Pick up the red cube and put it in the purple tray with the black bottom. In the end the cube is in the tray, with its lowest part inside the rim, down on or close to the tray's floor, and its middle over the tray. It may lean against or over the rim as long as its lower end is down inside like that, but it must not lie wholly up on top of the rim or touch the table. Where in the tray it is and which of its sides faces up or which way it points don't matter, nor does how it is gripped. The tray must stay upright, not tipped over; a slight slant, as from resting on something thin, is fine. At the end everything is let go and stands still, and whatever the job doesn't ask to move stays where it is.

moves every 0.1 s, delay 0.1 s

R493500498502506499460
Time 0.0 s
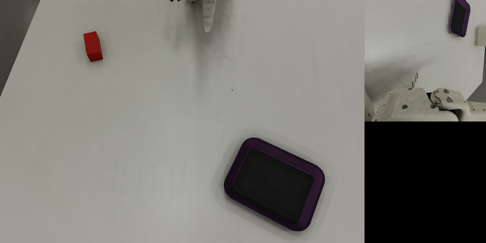C565 R505585324497579438524561576115

R486501497505512498460
R475502497509521497460
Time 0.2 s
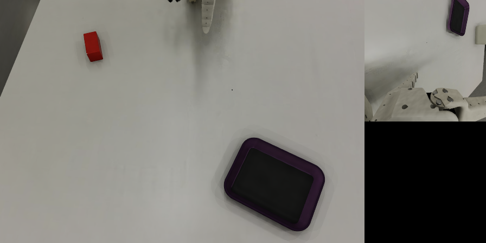C565 R504585323495579439526560576097

R467501497511527496460
R461501500512531494470
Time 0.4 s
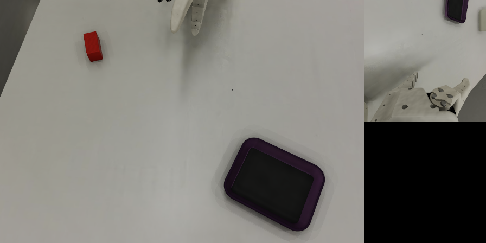C565 R499585322488583445538555574070

R459501503512532492481
R457502506512533491494
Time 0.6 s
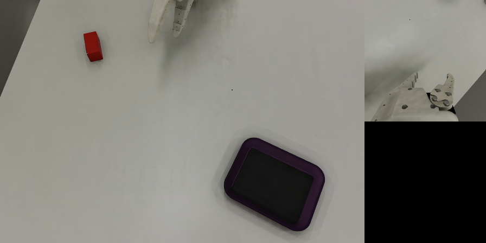C565 R491585322481587455555547569049

R456503508511532490500
R457504511510530490500
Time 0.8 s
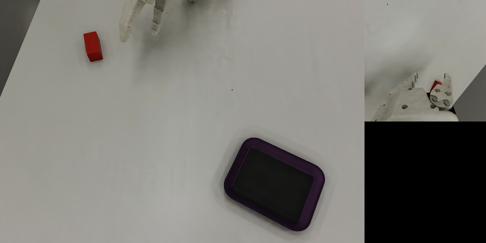C565 R482585323478592467572538558047

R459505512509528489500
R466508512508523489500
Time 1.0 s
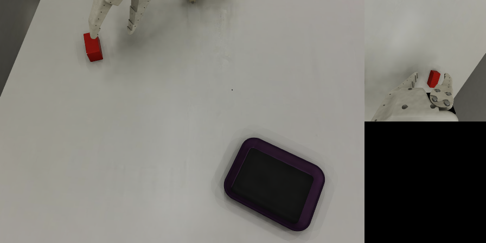C565 R471586325478595479586529542047

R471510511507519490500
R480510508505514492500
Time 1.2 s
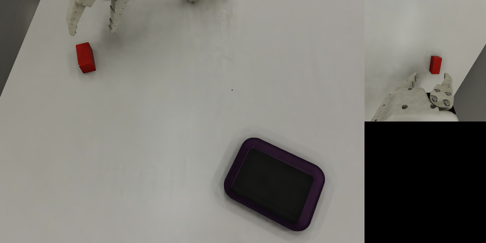C565 R465587327482597486592522532047

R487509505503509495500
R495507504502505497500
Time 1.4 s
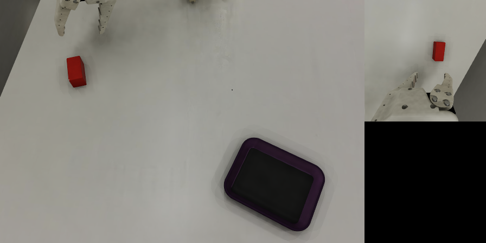C565 R462588327484598488594519529047

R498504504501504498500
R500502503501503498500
